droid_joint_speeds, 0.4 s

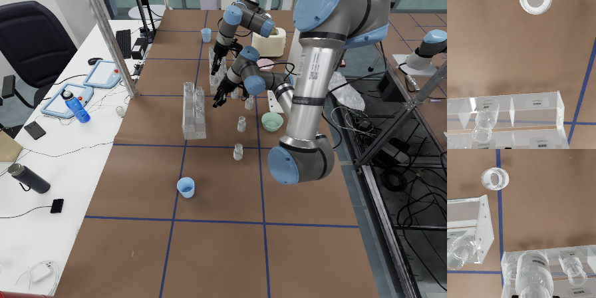R joints 25 -28 95 -109 88 -108, 456 66 246, 34 -1 -94, 1 100 -1, 40. L joints -28 -102 -126 -95 -82 108, 438 259 201, 50 0 -87, 1 100 0, 48. Camera 367 1110 1000, 2 -58 -82, -100 -3 -1

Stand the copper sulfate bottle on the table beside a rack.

[-0.08, -0.15, -0.30, 0.44, -0.06, 0.05, 1.00, 0.00, -0.01, 0.00, 0.00, 0.00, 0.00, 0.45]
